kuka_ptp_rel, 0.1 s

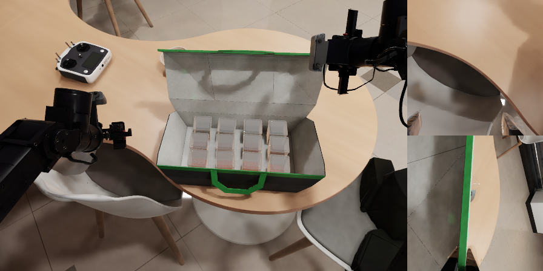R joints -3 109 113 -43 -30 -89, 533 -253 271, 68 44 -59, 67 -5 74, 5. L joints -10 79 67 -41 -8 -11, 372 272 164, 57 5 -82, 10 -100 0, 65. Camera 0 -1 704, 57 4 -82, 2 -100 -4

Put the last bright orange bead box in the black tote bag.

R: PTP_REL {A1 0.15, A2 -0.23, A3 0.03, A4 -0.92, A5 0.50, A6 0.11}
R: GRIP(0.0)
L: PTP_REL {A1 0.14, A2 0.04, A3 0.00, A4 0.02, A5 0.18, A6 0.16}
L: GRIP(66.3)
